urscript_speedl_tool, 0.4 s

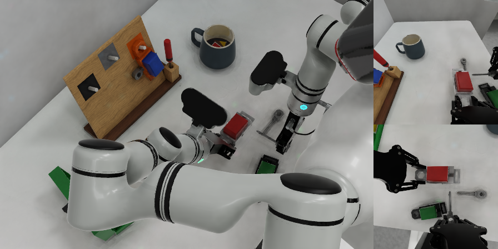R 214 1017 529, -8 99 -11, 57 14 81, 20. L 79 1011 531, 35 82 45, 78 0 -62, 32. Camera 1079, 0 87 50, 100 0 0

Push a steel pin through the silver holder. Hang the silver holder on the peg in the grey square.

speedl(in_tool([0.002, -0.058, 0.003, 0.04, 0.01, 0.11]), a=5) # right
rq_move(219) # right
speedl(in_tool([0.000, 0.000, 0.000, 0.00, 0.00, 0.00]), a=5) # left
rq_move(174) # left
